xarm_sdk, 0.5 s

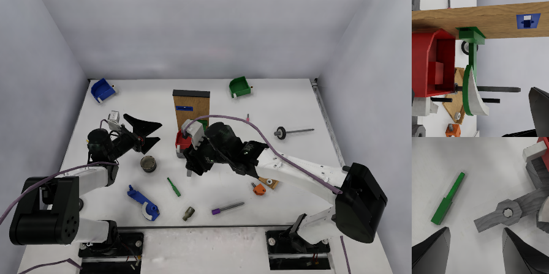R 231 44 153, 31 75 -59, 87 -47 -14, 42. L 341 167 160, 74 -65 -14, 0 -22 98, 92. Camera -109 9 852, 53 -2 -85, -2 -100 1
right.set_servo_cartesian([230.7, 43.7, 153.4, -166.9, -53.0, 51.2])
right.set_gripper_position(384)
left.set_servo_cartesian([341.4, 167.3, 160.3, 98.4, -9.3, 47.3])
left.set_gripper_position(847)

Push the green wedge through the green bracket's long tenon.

right.set_servo_cartesian([174.6, 71.0, 83.6, -174.1, -51.7, 39.7])
left.set_servo_cartesian([341.5, 167.2, 160.3, 98.4, -9.3, 47.3])
left.set_gripper_position(850)
